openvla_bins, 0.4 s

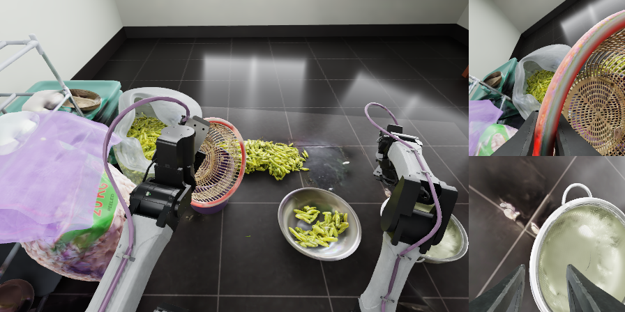R 560 100 831, 58 56 59, 51 32 -80, 38. L -140 -37 608, -21 -48 85, 83 37 41, 13. Camera 820, -1 -70 -71

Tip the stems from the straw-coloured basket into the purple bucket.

128 128 128 128 128 128 110 134 187 135 85 169 71 0
